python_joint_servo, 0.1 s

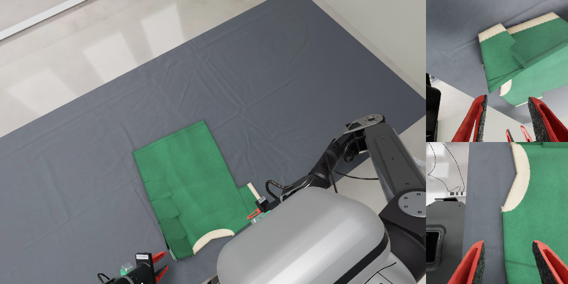R joints -9 133 -25 -64 -63 18, 152 -52 95, 6 69 -72, 100 -5 3, 40. L joints -10 103 -37 16 47 -124, 224 240 119, 0 -54 -84, 88 -40 27, 35. Camera 218 67 926, 27 -19 -94, -58 -82 0
right.servo_j([-0.163, 2.319, -0.439, -1.114, -1.105, 0.305])
right.gripper.move(0.040)
left.servo_j([-0.175, 1.800, -0.647, 0.276, 0.816, -2.162])
left.gripper.move(0.035)

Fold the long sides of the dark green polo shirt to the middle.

right.servo_j([-0.173, 2.376, -0.459, -1.120, -1.171, 0.304])
right.gripper.move(0.032)
left.gripper.move(0.036)
